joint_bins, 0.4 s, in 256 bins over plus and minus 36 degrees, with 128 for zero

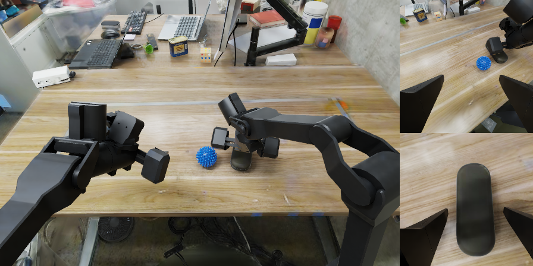R joints 27 108 72 -29 19 37, 408 -108 48, 49 -12 -87, -25 -97 -1, 86. L joints -10 56 45 -27 18 14, 295 146 194, 68 -43 -59, -53 -85 0, 86. Camera -75 25 632, 69 0 -73, -1 -100 -2

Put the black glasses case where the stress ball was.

125 139 125 143 127 125 253 128 128 128 128 128 128 255
